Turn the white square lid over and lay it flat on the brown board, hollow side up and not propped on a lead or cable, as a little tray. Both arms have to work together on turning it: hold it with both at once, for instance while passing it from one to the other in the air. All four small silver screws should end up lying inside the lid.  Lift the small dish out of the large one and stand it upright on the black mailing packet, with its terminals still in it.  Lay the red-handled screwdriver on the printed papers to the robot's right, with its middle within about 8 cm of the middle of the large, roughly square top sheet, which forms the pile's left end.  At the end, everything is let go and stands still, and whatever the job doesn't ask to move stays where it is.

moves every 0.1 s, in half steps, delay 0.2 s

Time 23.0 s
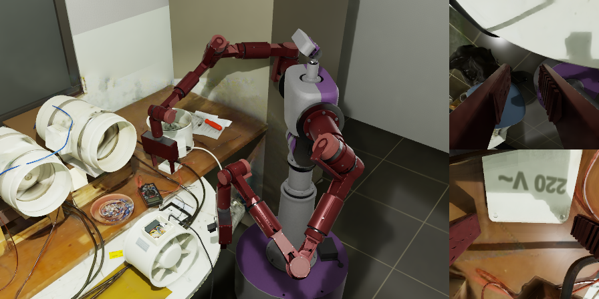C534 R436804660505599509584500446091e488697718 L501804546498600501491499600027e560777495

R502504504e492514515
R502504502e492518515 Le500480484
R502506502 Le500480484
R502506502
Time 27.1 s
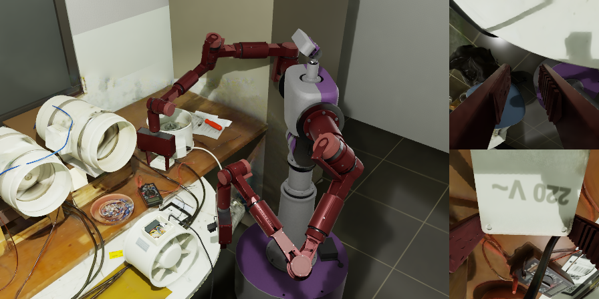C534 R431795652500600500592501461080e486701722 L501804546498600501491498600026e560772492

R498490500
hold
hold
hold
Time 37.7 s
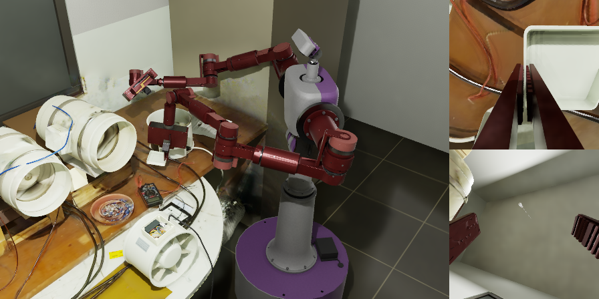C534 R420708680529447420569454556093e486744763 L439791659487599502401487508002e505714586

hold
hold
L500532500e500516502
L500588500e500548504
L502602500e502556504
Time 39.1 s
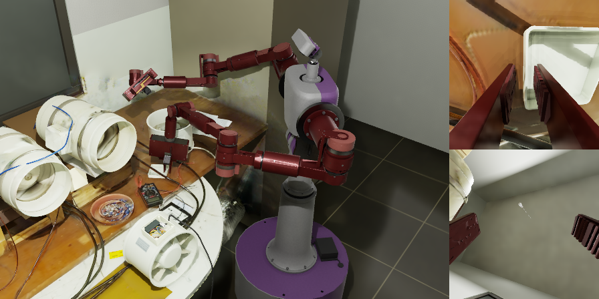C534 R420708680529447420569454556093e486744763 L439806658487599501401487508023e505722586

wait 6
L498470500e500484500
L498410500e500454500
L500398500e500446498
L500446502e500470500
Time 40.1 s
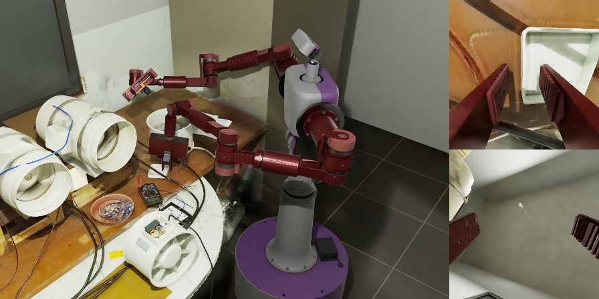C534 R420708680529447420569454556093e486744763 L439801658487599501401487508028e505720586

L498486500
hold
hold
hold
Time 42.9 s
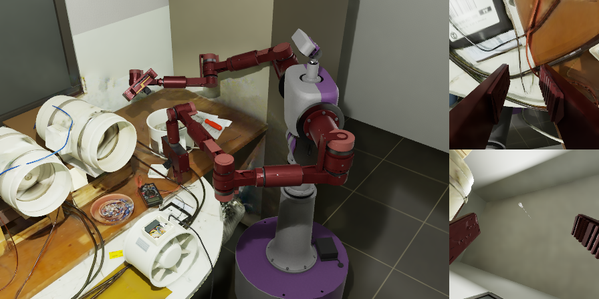C534 R420708680529447420569454556093e486744763 L455794627503600502454500589028e502726550

L531524433504552498500e522540430
L532522431504552500500e526542430
L534520431502552500500e529540433
L533518433502552500500e531538437
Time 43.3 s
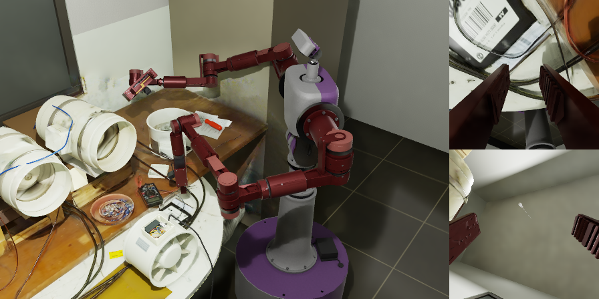C534 R420708680529447420569454556093e486744763 L461799613505600502493498600028e506734536

L533516433502550502500e535536437
L533514433502546504500e537534438
L533514437502544504500e538532442
L533512439500542502500e538528448
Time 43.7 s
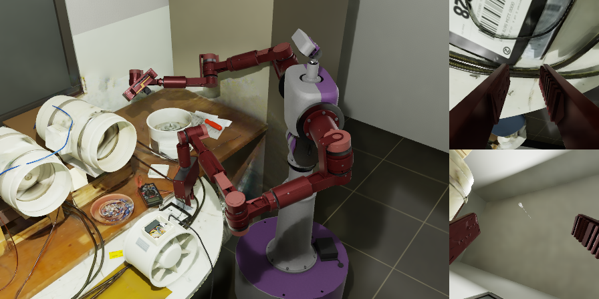C534 R420708680529447420569454556093e486744763 L469802600505600502532496595028e512741523

L530510443500540502500e535524453
L527508451500536504500e535522457
L525506456498530504500e532518463
L522504462498524502500e527514471
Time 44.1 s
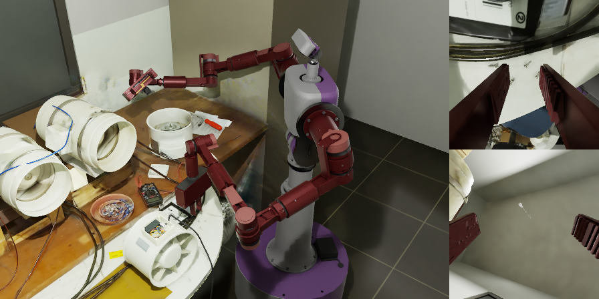C534 R420708680529447420569454556093e486744763 L475804588503600501560497580028e520747512

L517502470500520502500e523512474
L513502477500516502500e518508482
L507502487500508502500e509504489
L503500494e504502496
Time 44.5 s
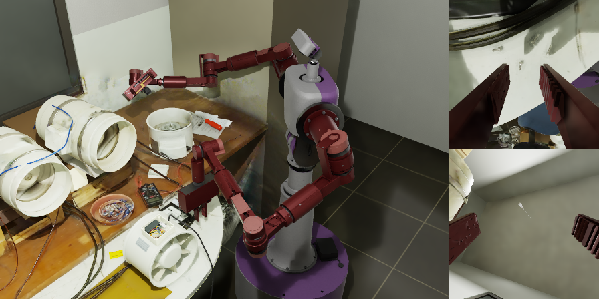C534 R420708680529447420569454556093e486744763 L479805581501600500574499568028e525750507

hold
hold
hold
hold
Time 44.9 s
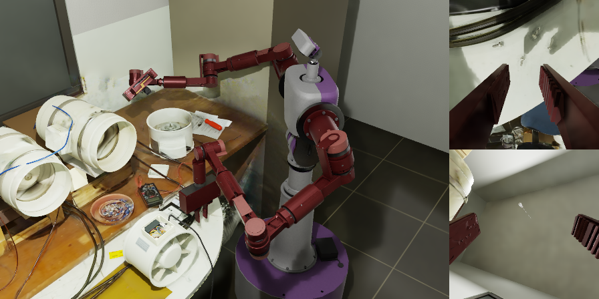C534 R420708680529447420569454556093e486744763 L480805580501600500575499566028e527751505

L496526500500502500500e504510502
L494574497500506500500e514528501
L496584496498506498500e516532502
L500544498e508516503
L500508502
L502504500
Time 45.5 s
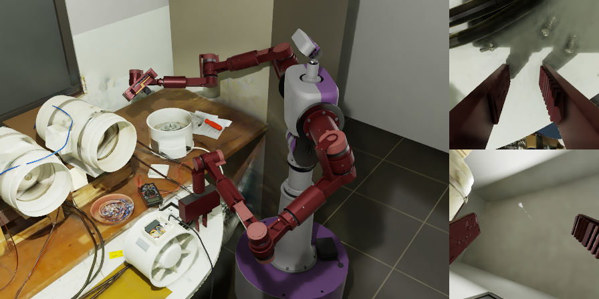C534 R420708680529447420569454556093e486744763 L479815579501600500577500564028e529755505

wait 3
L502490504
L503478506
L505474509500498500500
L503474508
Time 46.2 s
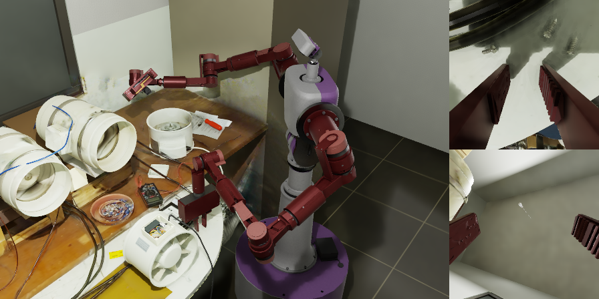C534 R420708680529447420569454556093e486744763 L479815579501600499577500564028e528754505

L503472506502498500500
L503476506
L505484509500496500500
L507490513
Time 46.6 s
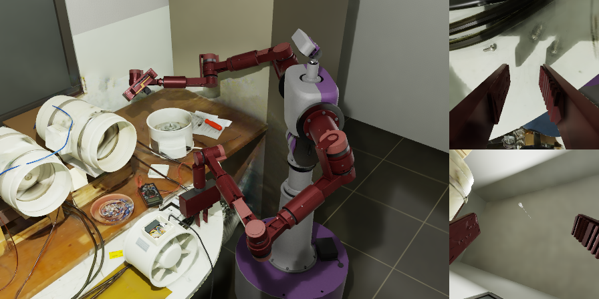C534 R420708680529447420569454556093e486744763 L480810580501600500576499565028e527753506

L505494513500496500500
L505494511
L505494511
L505496511500498500500
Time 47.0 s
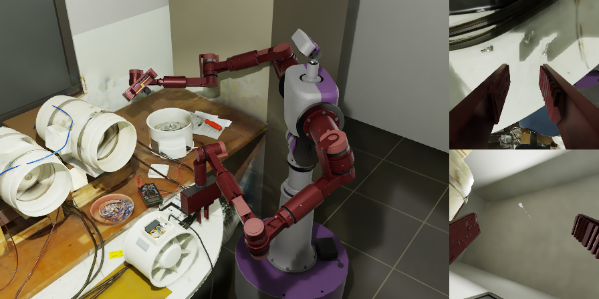C534 R420708680529447420569454556093e486744763 L481808583501600500574499567028e526752507

L503496508
L503496506500498500500
L503496506
L503496506500498500500
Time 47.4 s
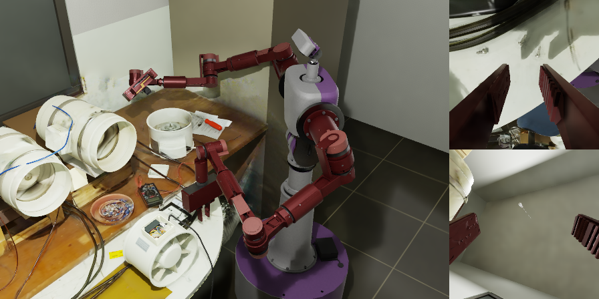C534 R420708680529447420569454556093e486744763 L482807584501600500574499568028e525752508

L503496506
L504498504500498502500
L502498504
L502498504
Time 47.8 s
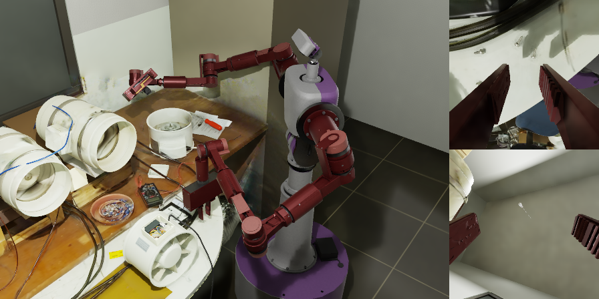C534 R420708680529447420569454556093e486744763 L483806586501600500573499569028e524752509

L502498504
L502498504500498500500
L502498504e499510508
L504498504e499512508
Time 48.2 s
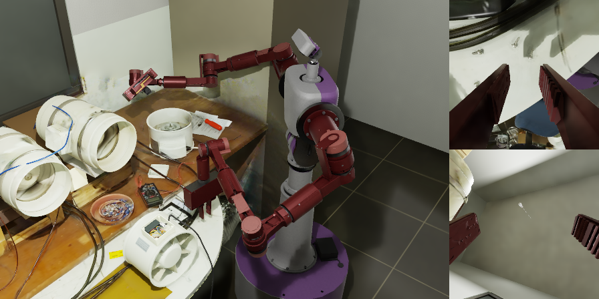C534 R420708680529447420569454556093e486744763 L483806587501600500572500569028e524752509

L504498504500498498500
L502498504
L502498504
L502498504
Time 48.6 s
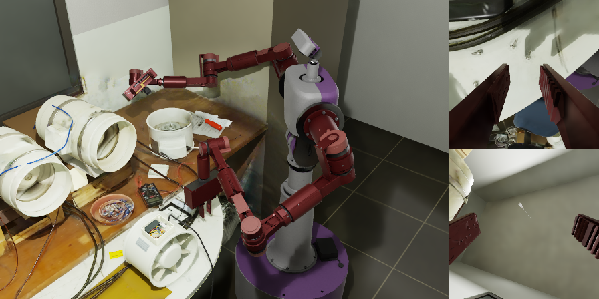C534 R420708680529447420569454556093e486744763 L483805587501600500571500570028e524753511

hold
hold
hold
hold
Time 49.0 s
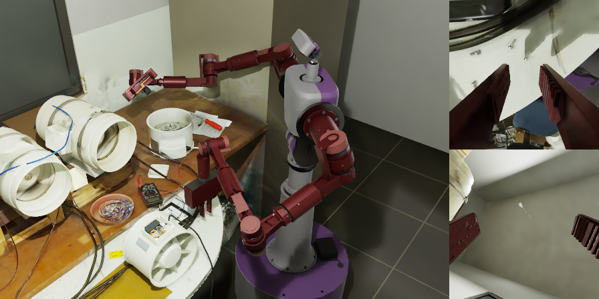C534 R420708680529447420569454556093e486744763 L484805588501600500571499570028e523754511

hold
L500516502e504508498
L502548504500506500500e512522499
L502556504500510500500e514524500
L502532500e508514499
L502508500
hold
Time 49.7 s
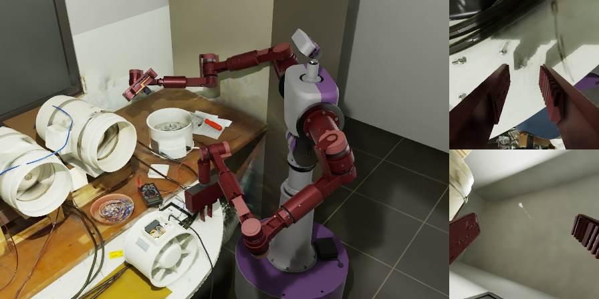C534 R420708680529447420569454556093e486744763 L484813589501600500574499567028e525757512

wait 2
L498508500e502502500
L498520502e504508502
L498522502e504510502
L500512502e502504500
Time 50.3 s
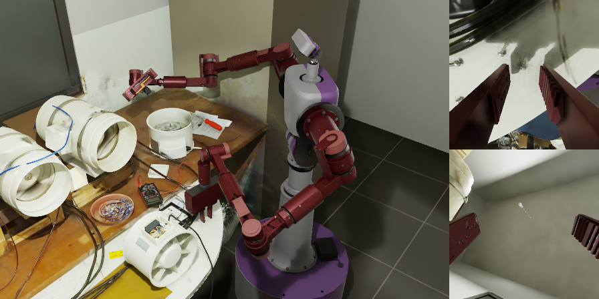C534 R420708680529447420569454556093e486744763 L484814589501600500574499567028e525757512

hold
hold
hold
hold
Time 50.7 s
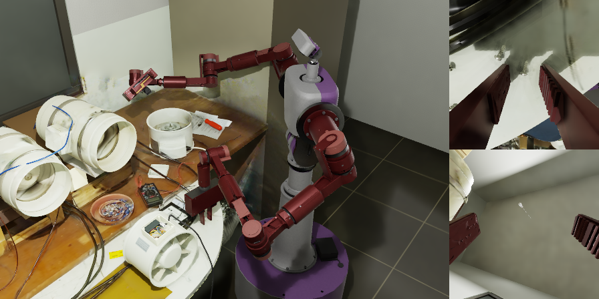C534 R420708680529447420569454556093e486744763 L484816589501600500574499567028e526758512

L500500500500500500495
L500500500500500500495
L500500500500500500495
L500500500500500500495
L500500500500500500495
L500500500500500500495
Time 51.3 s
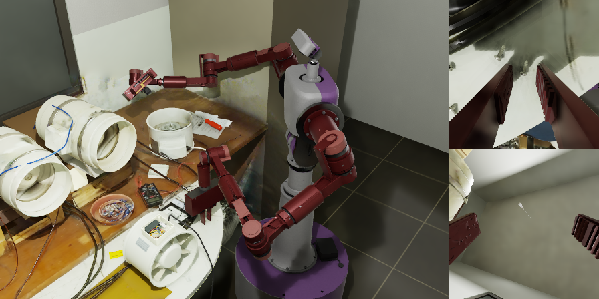C534 R420708680529447420569454556093e486744763 L484816589501600500574499567021e526758512

L500500500500500500495
L500500500500500500495
L500500498500500500495
L500500500500500500495
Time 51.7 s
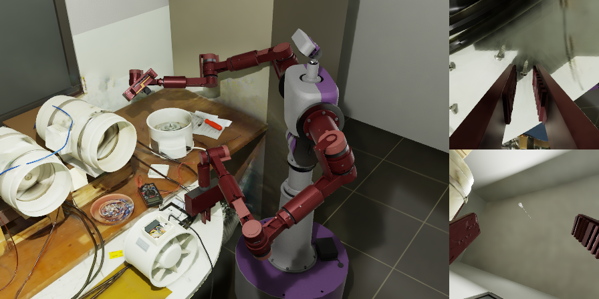C534 R420708680529447420569454556093e486744763 L484816589501600500574499567014e526758512

L500500500500500500495
L500500500500500500495
L500500500500500500495
hold
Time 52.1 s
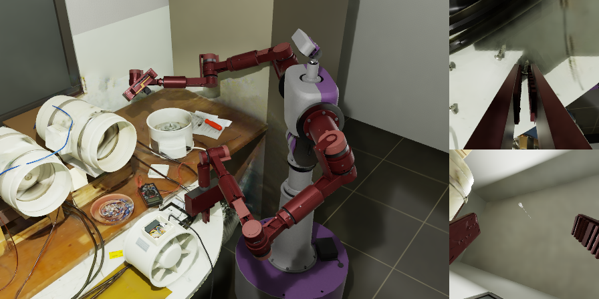C534 R420708680529447420569454556093e486744763 L484816589501600500574499567005e526758512

hold
hold
L500500500500500500509
hold
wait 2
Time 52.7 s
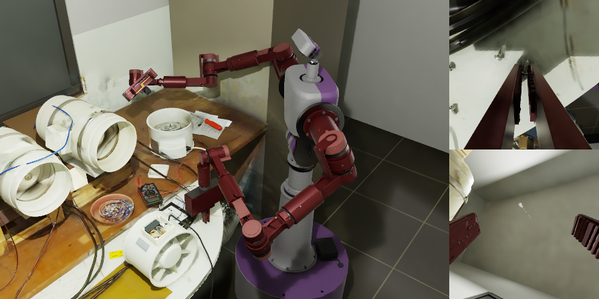C534 R420708680529447420569454556093e486744763 L484816589501600500574499567005e526758512

L500476500e494490501
L500430500e482470502
L498418502e479464504
L498456502e488480503
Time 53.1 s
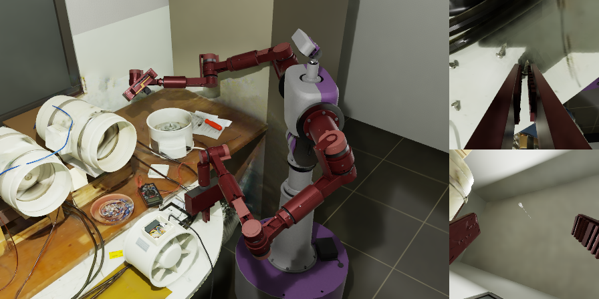C534 R420708680529447420569454556093e486744763 L484813589501600500574499567006e525757512

L500490500
hold
hold
hold
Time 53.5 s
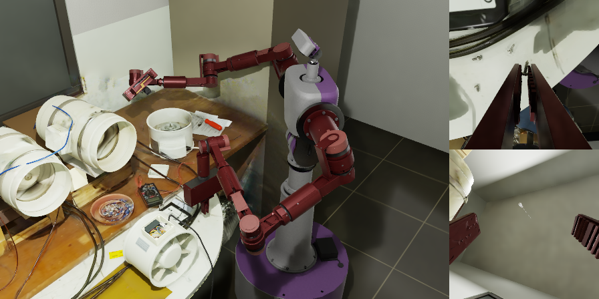C534 R420708680529447420569454556093e486744763 L483804589501600500574500567006e523753512

L491500511502504502500e493496507
L463498542503512506500e477488528
L431494581507524511500e456476556
L403486614508536517500e443462578
L385478638505544525500e437448598
L375468654503548530500e440438612
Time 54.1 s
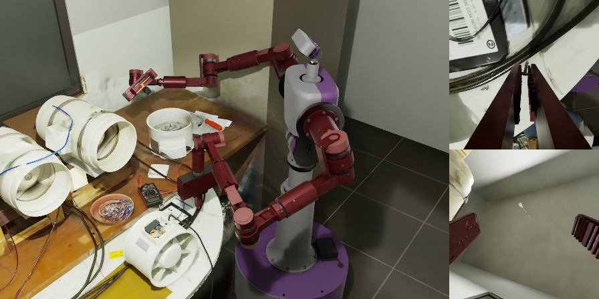C534 R420708680529447420569454556093e486744763 L473804601496600504582501557006e517749520

L372456657500550534500e447432619
L377446652498550538500e459430618
L391442639494546538500e472432612
L409442617492540535500e483442599
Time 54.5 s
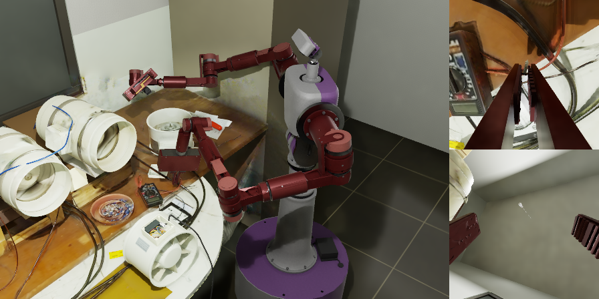C534 R420708680529447420569454556093e486744763 L447797632476596511595521524005e505737543

L434448589493530529500e492456576
L462468552494518517500e497472546
L486488521497506506500e500488520
L498496504
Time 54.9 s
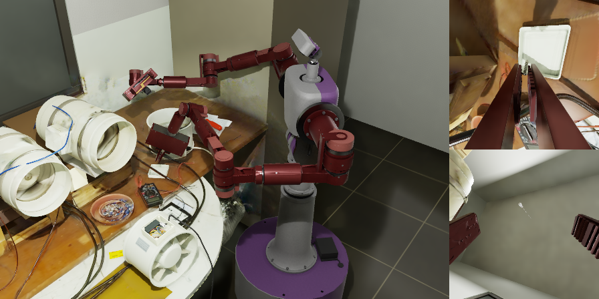C534 R420708680529447420569454556093e486744763 L429787654458589515590543497005e502727560

hold
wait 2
L496540502e502520502
L494612499e506558503
L500628498e508566501
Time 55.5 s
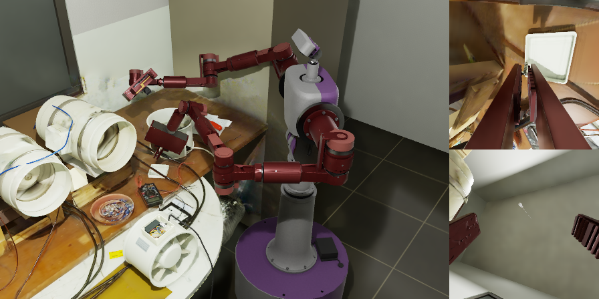C534 R420708680529447420569454556093e486744763 L428787656456589516589545496005e502727563

L504570498e506536501
L502516500
hold
hold
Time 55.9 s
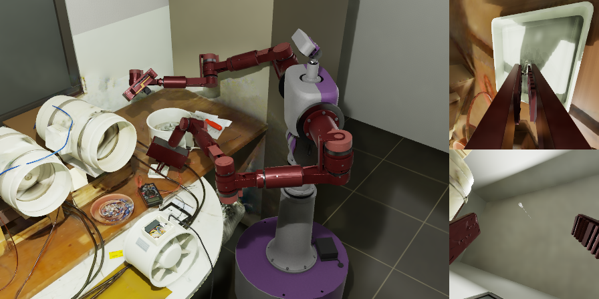C534 R420708680529447420569454556093e486744763 L428805656457589515590544495005e503735563

hold
hold
L500498502500500500523
L500498500500500500523
L500500500500500500507
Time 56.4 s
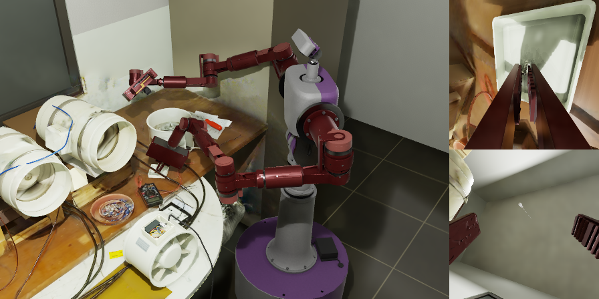C534 R420708680529447420569454556093e486744763 L428805656457589515590544496013e503735563

hold
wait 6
L500460500e496480498
L500388500e492442497
L502372500e492434497
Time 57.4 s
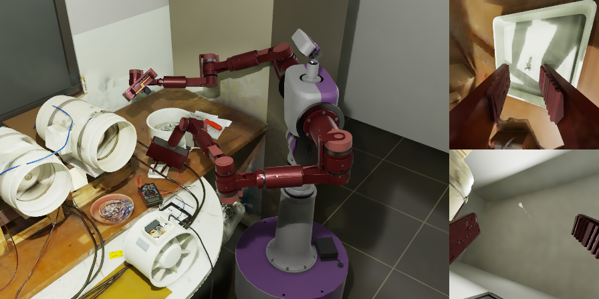C534 R420708680529447420569454556093e486744763 L428804656457589515590544496028e503734563

L502432500e496466498
L502486500
hold
hold
